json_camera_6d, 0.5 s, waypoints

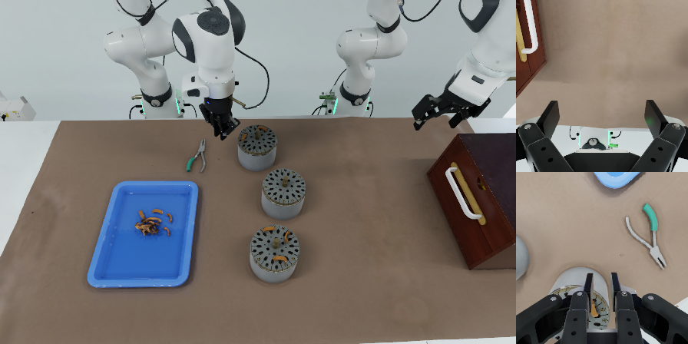R -111 -113 930, -5 60 80, -79 -52 33, 22. L 427 -111 762, -4 47 88, -100 6 -7, 88. Camera 865, 3 -60 -80
{"right": {"position": [-0.111, -0.113, 0.930], "rotation": [-0.617, 0.612, -0.496, -0.786, -0.521, 0.335], "gripper": 0.022}, "left": {"position": [0.427, -0.111, 0.762], "rotation": [0.087, 0.879, -0.469, -0.996, 0.060, -0.073], "gripper": 0.088}}

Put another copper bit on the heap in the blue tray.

{"right": {"position": [-0.094, -0.138, 0.945], "rotation": [-0.710, 0.556, -0.432, -0.703, -0.585, 0.404], "gripper": 0.021}, "left": {"position": [0.427, -0.111, 0.762], "rotation": [0.087, 0.879, -0.469, -0.996, 0.060, -0.073], "gripper": 0.088}}
